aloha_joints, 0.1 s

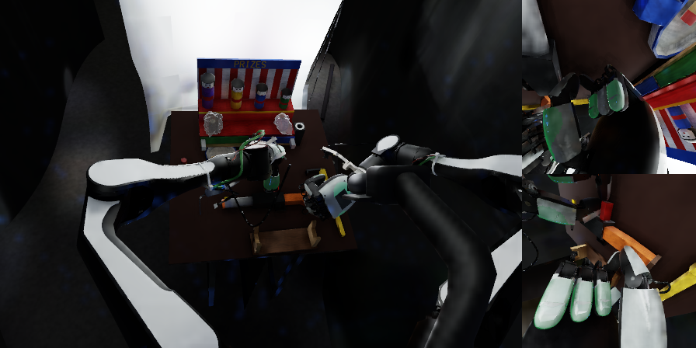R joints -40 -64 84 -96 84 -68, 366 -133 34, 6 10 -99, 67 -74 -4, 0, tips 46 84 64, 46 60 67, 21 76 6, 35 73 -11, 48 72 -25. L joints 21 -91 72 56 38 -16, 415 -46 12, -39 -48 -79, 92 -23 -32, 0, tips 32 -83 68, 31 -56 70, 20 -73 13, 36 -71 1, 49 -73 -16. Camera -34 159 800, 52 -20 -83, -16 -98 13
[0.361, -1.583, 1.248, 0.984, 0.670, -0.275, 0.00, 0.032, -0.083, 0.068, 0.031, -0.056, 0.070, 0.020, -0.073, 0.013, 0.036, -0.071, 0.001, 0.049, -0.073, -0.016, -0.697, -1.124, 1.470, -1.680, 1.468, -1.189, 0.00, 0.046, 0.084, 0.064, 0.046, 0.060, 0.067, 0.021, 0.076, 0.006, 0.035, 0.073, -0.011, 0.048, 0.072, -0.025]

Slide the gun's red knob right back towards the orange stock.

[0.364, -1.552, 1.234, 0.976, 0.651, -0.266, 0.00, 0.032, -0.083, 0.068, 0.031, -0.056, 0.070, 0.020, -0.073, 0.013, 0.036, -0.071, 0.001, 0.049, -0.073, -0.016, -0.711, -1.136, 1.464, -1.696, 1.422, -1.187, 0.00, 0.046, 0.084, 0.064, 0.046, 0.060, 0.067, 0.021, 0.076, 0.006, 0.035, 0.073, -0.011, 0.048, 0.072, -0.025]
